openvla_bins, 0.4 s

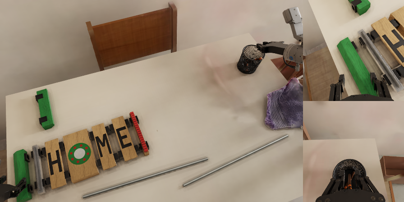R 431 -218 914, -27 -35 90, 95 -28 17, 22. L -435 250 737, -4 -19 98, 99 12 6, 55. Camera 811, 0 -53 -85

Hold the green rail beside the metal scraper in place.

128 128 128 128 128 128 78 121 127 128 107 146 176 196
